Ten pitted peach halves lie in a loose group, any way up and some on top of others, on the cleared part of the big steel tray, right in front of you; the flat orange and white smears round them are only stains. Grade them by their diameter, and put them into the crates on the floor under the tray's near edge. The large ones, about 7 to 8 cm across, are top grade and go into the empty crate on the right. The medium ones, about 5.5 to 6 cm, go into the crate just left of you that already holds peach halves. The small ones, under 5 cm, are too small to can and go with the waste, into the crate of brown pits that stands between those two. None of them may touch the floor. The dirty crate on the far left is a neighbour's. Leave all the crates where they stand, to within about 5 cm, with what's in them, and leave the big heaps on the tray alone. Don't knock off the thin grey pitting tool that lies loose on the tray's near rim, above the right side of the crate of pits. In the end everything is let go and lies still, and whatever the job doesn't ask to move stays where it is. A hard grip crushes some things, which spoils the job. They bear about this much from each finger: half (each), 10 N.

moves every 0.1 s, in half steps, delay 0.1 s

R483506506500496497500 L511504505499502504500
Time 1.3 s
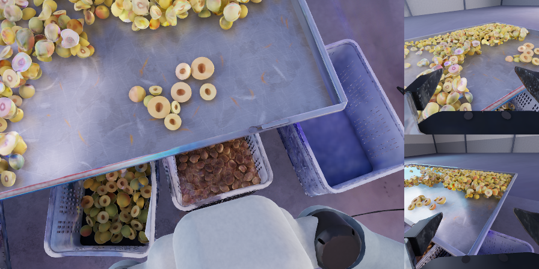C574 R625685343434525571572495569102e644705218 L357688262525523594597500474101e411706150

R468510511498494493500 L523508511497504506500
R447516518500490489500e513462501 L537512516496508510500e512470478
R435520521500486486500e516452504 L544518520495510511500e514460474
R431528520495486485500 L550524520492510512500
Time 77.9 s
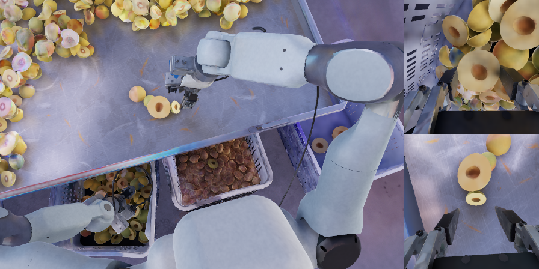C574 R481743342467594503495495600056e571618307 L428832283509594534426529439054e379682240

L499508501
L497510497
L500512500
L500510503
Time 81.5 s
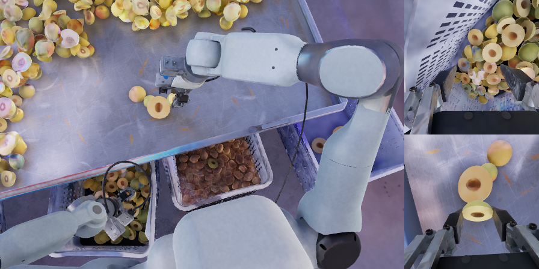C574 R474743342466594503495495600042e569621310 L434800274512595528428528436066e378656222

hold
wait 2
R514496494506492500500 L504482498497498497500
R529494487510486501500 L510466498496496496500
R543488475514480502500 L516446501494494494500
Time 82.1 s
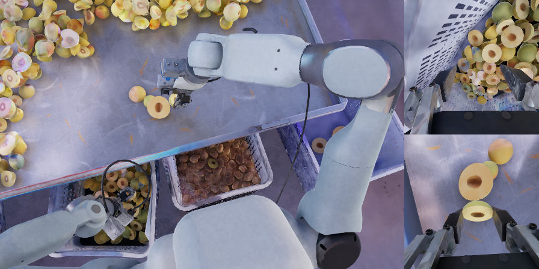C574 R477743340466594504490492599042e572620308 L435797274513596527430528434066e379653220

R554488469518474501500 L520434500493492493500
R556486462517472500500 L520426505493492493500
R554488460514472500500 L518426504491494495500
R553488456513472498500 L518428504491494495500
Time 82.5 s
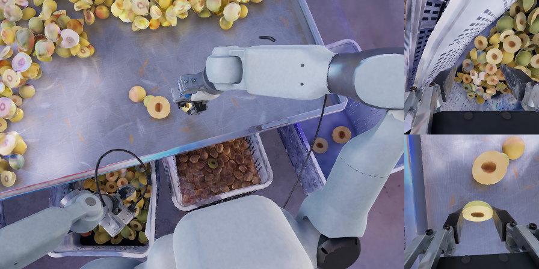C574 R488740334464593509470479593042e582615301 L439784273517596520436526428066e383643216

R551490452513472495500 L520428502493492493500
R547490451513470495500 L518428504493492493500
R545492449510470496500 L517428502494492494500
R545492447508470494500 L516428507494494494500
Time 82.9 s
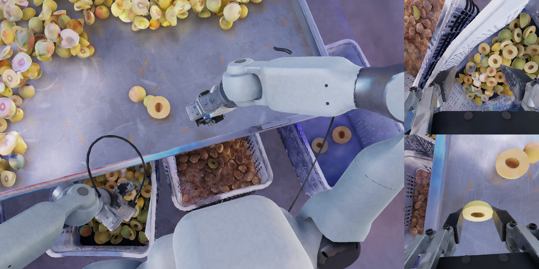C574 R498739324465593510450473582042e590610293 L443769273521597515443525422066e388632210

R543492447508470491500 L517428505491494495500
R538492442507472490500 L514426514493492496500e523472467
R535494443505472489500e522492471 L515424522496492496500e520478467
R534496441504470487500e521494475 L511428535496490496500
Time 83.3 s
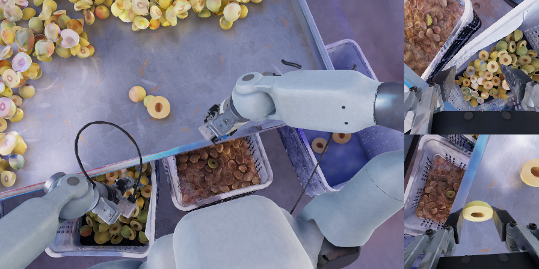C574 R508738313471595508432473568042e594607286 L448755272526596508450520416066e394624205

R531496441504470490500 L505432544496488499500
R531500441504472490500 L500440558497488500500
R532502440504472487500 L497446567499488501500
R533514443504474487500 L492460575500486503500
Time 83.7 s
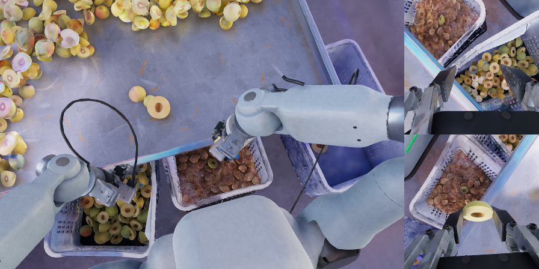C574 R515738301477597505418478552042e596606282 L449744280526596506459517410066e397620208

R533526448505476489500 L489470578500488503500e504492551
R531540458504482490500 L489478578499488504500e503496558
R530550465504486493500e488510527 L489482581500488506500
R529560478501492496500e490520543 L489486581500488506500
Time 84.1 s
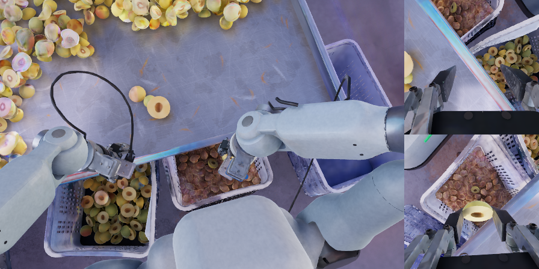C574 R521745294483598508410482539042e594605282 L446740295523597507468514406066e400617218

R524564481500498497500 L489488581500488506500
R521566492501502499500 L492492581500488506500
R521568495500502500500 L495492581500490506500e514502566
R520568500499506501500e486542564 L495494581499490507500e514506569
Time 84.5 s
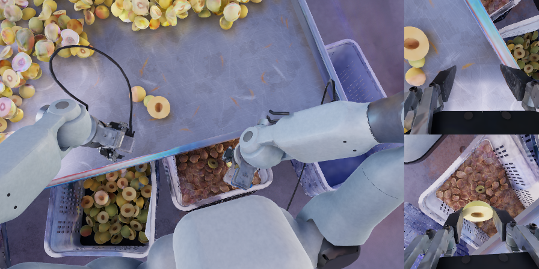C574 R524757293482598509410480538042e590610292 L444739309518598507476511404066e404615232

R520568502499508501500e487548565 L499496582497488506500
R516568501500508503500 L501498583497490506500
R516568504501508501500 L501500583499490507500
R517568505499508501500 L502502582499490507500
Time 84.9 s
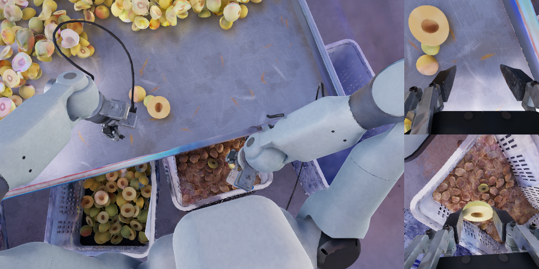C574 R527770295481597512412477543042e587619304 L443739324513599505484507402066e409616246

R517568508500508503500 L506502580496490507500
R516570510501508501500 L506504580496490507500
R517570505501508501500 L508504585496492507500e530530573
R511542503 L507502554e511524544
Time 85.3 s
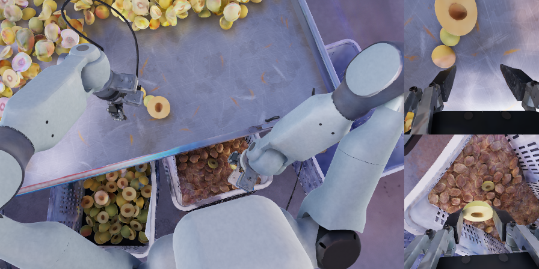C574 R529784297479597515415474546042e583630314 L442741338506600501491502400066e416619260

R513536501499504501500e472522520 L511502549500496503500
R509540508500504503500e465524522 L510504548497494503500
R514544505500504500500 L514504552497494503500
R509526503 L508500535
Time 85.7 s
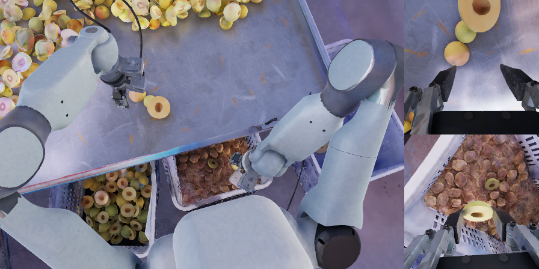C574 R530791298478596516417473549042e579636319 L443742346503600499496499400066e420623268

R506522503500504500500 L508500530e499520518
R504522507e471512511 L509500528500498500500e498522520
R506522503e465510511 L512500528500496500500
R506518503 L511498527
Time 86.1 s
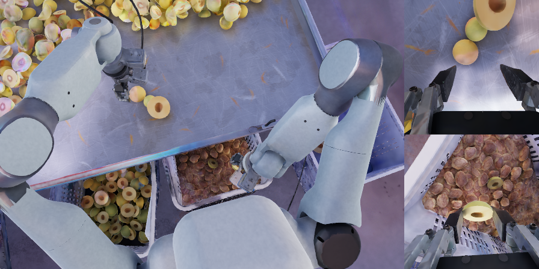C574 R531795299477596516418472550042e577640321 L443743351502600498498498400066e422626272

R504516501500502500500 L510498521500500500500
R504514501 L510500518
R506514503e478508506 L512500520500500500500e495520514
R504514504e473506505 L510500518e493522513
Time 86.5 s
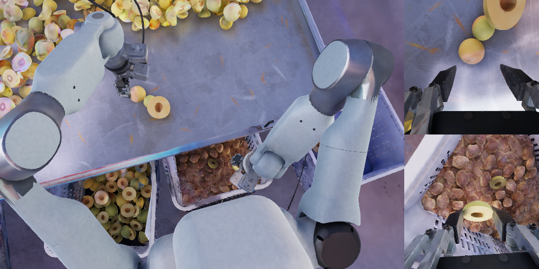C574 R531797299477596517419472551042e574642322 L443743354500600497498497400066e423628275

R504512501500502500500 L513498518501498499500
R504508501 L509496511
R503504500 L510496507
L510498504
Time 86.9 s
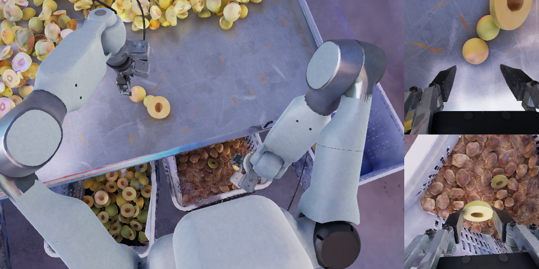C574 R532799299477596517419472551042e572643323 L443743355500600497500497400066e423630276

L510498504
L510496504
L507498504
L504498504
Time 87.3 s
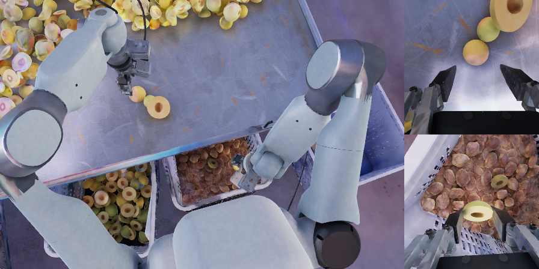C574 R532799299477596517419472551042e572644323 L444743356501600498499498400066e423630276

hold
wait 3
R492528509 L501526499
R483554517 L501550499
R486542514 L500542494
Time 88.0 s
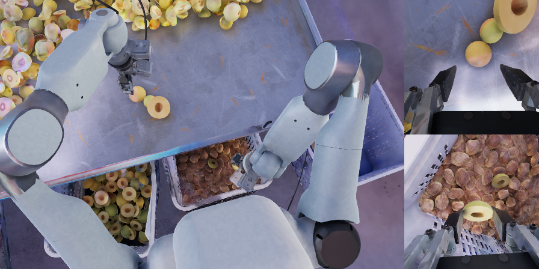C574 R531804301478596517419472552042e571648325 L445747357501600499499499400066e422632277

R486544514 L497542494e485530510
R481556517 L494552497e482538513
R485542513 L501542496
R488530510 L500528497
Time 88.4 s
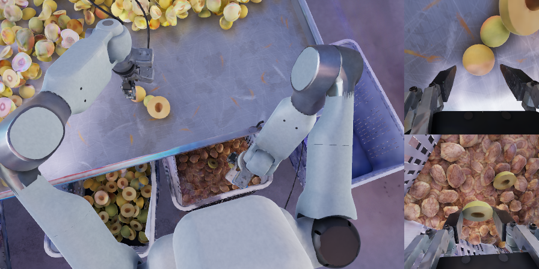C574 R529813304478596517419472552042e567657328 L445756356501600497499498400066e421637280

R486532509 L500526500
R487528507 L499524499499500501495
R490518504 L497518497499500501495e486522503
R493508502500498500514 L494508500500500500495e486516500
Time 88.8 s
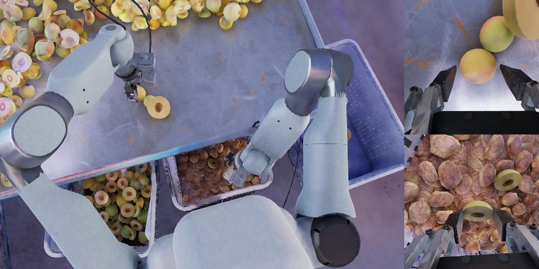C574 R527818306478596517419472552042e566661329 L444760356500600498499498400063e420640281

R494502500500498500513 L501504499500498497495
R496500499500500500509 L499500501500500500495
R497500497 L497500500500500500495
R497500497 L497500500500500500495
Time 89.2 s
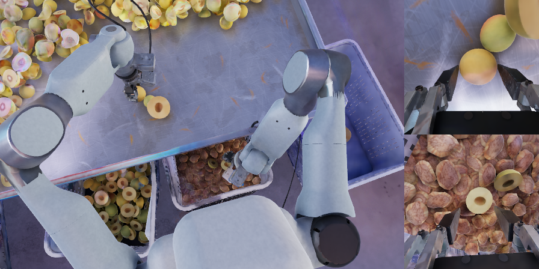C574 R527818306478596517419472552054e565662329 L445760356501600498499498400057e419642281

L497500500500500500495
L497500500500500500495
hold
hold
